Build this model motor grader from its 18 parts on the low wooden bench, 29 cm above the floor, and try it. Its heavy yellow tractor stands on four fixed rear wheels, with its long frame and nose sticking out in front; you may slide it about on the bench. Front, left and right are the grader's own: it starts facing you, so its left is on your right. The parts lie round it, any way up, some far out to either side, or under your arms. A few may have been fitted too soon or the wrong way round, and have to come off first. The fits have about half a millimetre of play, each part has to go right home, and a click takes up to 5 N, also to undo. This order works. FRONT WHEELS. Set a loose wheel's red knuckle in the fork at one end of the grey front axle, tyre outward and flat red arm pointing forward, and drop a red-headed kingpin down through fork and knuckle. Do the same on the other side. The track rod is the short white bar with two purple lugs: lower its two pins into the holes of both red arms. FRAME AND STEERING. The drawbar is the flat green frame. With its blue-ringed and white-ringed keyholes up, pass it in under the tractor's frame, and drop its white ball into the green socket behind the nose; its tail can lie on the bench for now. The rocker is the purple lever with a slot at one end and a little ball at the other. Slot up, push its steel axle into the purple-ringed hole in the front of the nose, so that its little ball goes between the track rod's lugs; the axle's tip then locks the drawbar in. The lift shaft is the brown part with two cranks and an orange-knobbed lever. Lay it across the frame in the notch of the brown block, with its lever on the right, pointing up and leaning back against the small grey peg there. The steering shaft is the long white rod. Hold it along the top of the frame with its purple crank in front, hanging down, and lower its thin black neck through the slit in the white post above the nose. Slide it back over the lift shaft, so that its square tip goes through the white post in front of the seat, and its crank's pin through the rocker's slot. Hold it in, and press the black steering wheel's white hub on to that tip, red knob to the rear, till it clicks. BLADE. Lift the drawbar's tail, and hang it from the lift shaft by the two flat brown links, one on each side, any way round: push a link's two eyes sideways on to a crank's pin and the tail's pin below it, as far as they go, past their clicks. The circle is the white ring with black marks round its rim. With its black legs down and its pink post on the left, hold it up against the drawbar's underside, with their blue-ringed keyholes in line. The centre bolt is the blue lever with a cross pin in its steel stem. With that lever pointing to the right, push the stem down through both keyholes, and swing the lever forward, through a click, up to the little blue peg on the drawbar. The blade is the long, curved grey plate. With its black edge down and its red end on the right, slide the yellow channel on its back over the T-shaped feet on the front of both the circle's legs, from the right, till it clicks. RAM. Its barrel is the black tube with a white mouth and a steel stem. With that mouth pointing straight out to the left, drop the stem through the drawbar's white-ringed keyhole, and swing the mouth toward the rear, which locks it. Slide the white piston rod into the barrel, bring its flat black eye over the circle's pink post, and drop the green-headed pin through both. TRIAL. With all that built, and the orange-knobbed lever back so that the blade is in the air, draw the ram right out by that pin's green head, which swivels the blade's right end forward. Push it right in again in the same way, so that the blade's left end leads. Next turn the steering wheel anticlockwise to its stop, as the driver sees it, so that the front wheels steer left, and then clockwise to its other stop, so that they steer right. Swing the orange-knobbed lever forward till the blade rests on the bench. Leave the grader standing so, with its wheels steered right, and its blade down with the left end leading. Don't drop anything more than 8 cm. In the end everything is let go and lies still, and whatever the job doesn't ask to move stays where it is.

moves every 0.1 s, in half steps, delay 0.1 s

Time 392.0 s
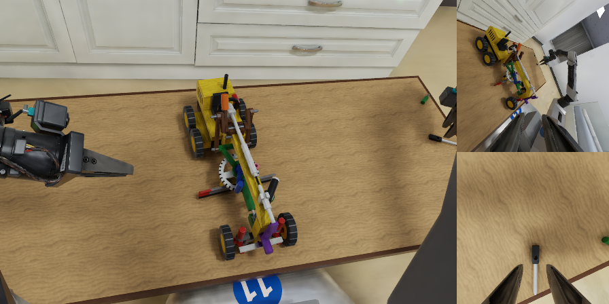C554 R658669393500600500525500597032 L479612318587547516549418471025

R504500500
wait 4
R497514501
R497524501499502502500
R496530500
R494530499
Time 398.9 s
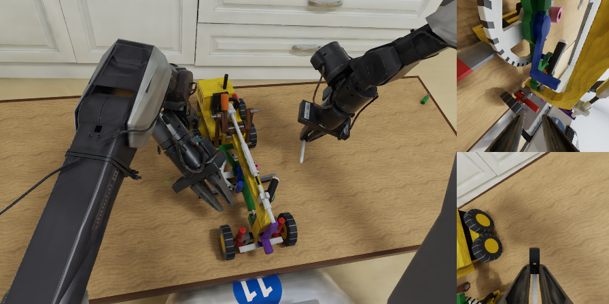C554 R561659373479597514596523483013 L517654327565549442562422504025

R465480475500518509490
R469484473500514509490
R475486478501510507490
R485488490500508504490
R492494494
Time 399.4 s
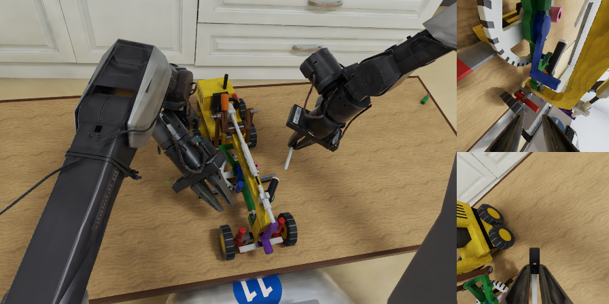C554 R552656365474595515591529470013 L517654327565549442562422504025

R496500495502504501490
R496504494
R496506495500504500490
R496506495
R496508494500504500490
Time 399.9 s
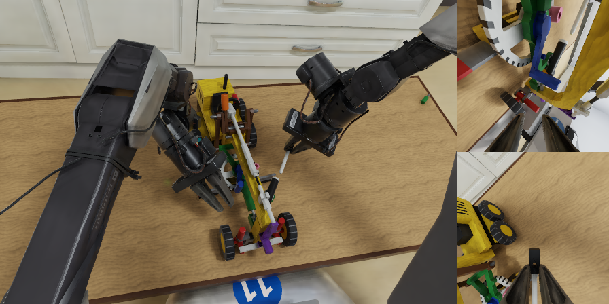C554 R550657363473595515590531468013 L517654327565549442562422504025

R497506496
hold
R502498505
R504498506
R504498506
R504498506
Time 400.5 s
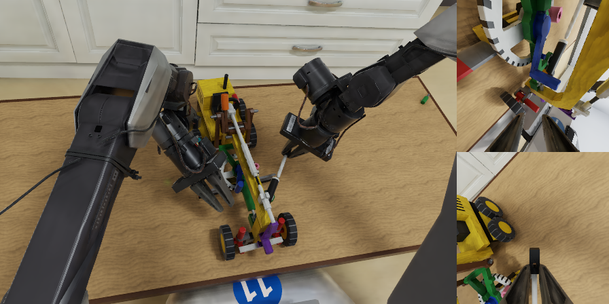C554 R549658361473595515589530467013 L517654327565549442562422504025

R503498504
R503498504
hold
R496500498499500497490
R493500496498500495490
R493500496
R493502496
R497502496
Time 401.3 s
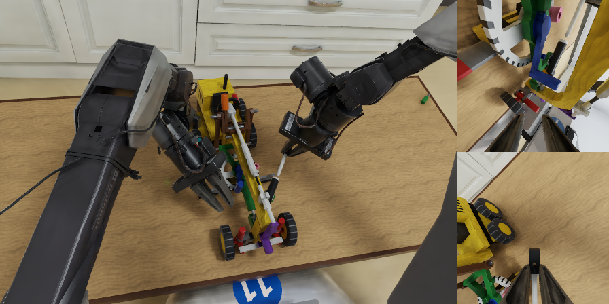C554 R549658362475596515590528466013 L517654327565549442562422504025

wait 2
R496502494
R495502493501502498490
R496502491
R495502488
R497502489
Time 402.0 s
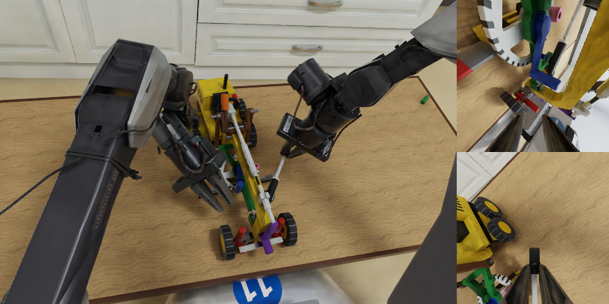C554 R549658361476596516589528465013 L517654327565549442562422504025

R497502492
R497500492
R497498489
R497498489
R498498495
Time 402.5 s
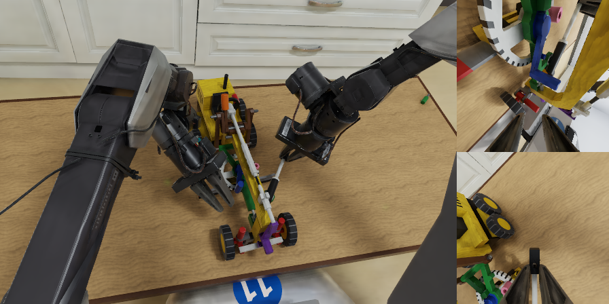C554 R548658359477596515590527465013 L517654327565549442562422504025

hold
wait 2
R497500489
R491502478
R485500477502490501490
R481496484505480503490
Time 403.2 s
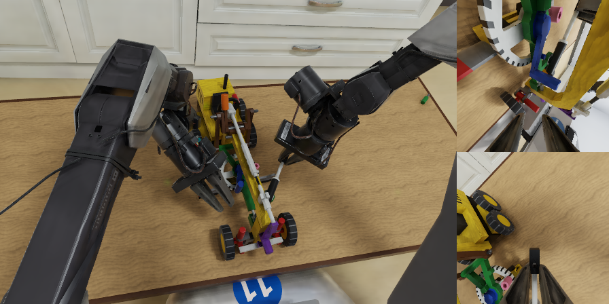C554 R547658356477596516590527465013 L517654327565549442562422504025

R477496488504472500490
R474500489501468498490
R471500490501466498490
R474504489499466497490
R476504485499466497490
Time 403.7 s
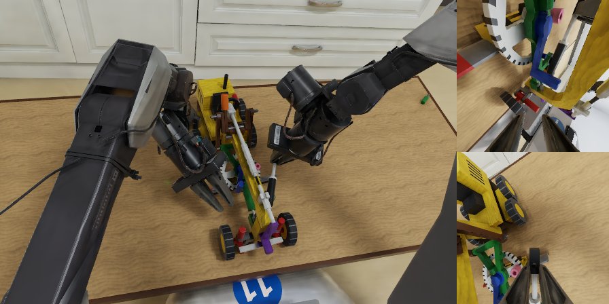C554 R542657355474596514595528489013 L517654327565549442562422504025

R476504485499466497490
R479504485499466497490
R479504485500466496490
R487504486499480497490
R489504487497482496490
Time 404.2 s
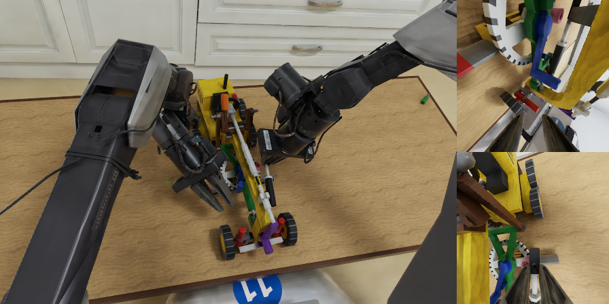C554 R537657354473596509595525516013 L517654327565549442562422504025

R488502489499476497490
R486502493501478498490
R486502493499478497490
R484504492499474497490
R488504492499480497490
